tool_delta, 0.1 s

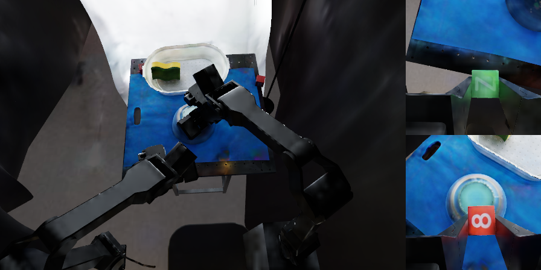R -11 696 391, -33 87 36, 75 1 67, 24. L -118 749 224, -8 92 39, 97 -2 25, 25. Camera 817, -1 91 42, 100 1 0

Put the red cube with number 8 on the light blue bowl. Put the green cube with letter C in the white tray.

R518499515500500500489 L500500500500500500489
